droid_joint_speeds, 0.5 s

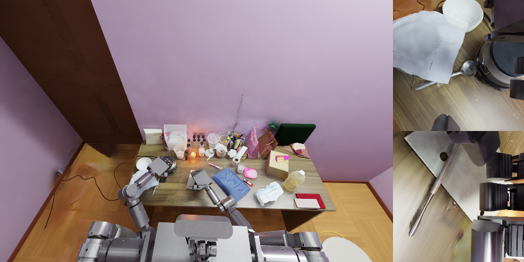R joints -85 127 -101 52 136 -24 -2, 499 46 29, 18 23 -96, -98 -6 -20, 0, tips -62 -87 114, -59 -92 116, -32 -96 100, -6 -90 64. L joints -91 -103 -115 129 -43 -78 -112, 470 272 174, -15 18 -97, 99 -4 -16, 78, tips -59 70 138, -74 156 130, -54 184 130, -11 105 32. Camera -74 9 1208, 68 3 -74, 5 -100 -1

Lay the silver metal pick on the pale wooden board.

[-0.19, 0.02, 0.02, 0.13, -0.02, -0.12, -0.10, 0.86, 0.003, 0.018, 0.024, -0.003, -0.008, 0.009, -0.008, -0.030, 0.037, 0.000, 0.000, 0.000, 0.00, 0.00, 0.00, 0.00, 0.00, 0.00, 0.00, 0.38, 0.000, 0.000, 0.000, 0.000, 0.000, 0.000, 0.000, 0.000, 0.000, 0.000, 0.000, 0.000]
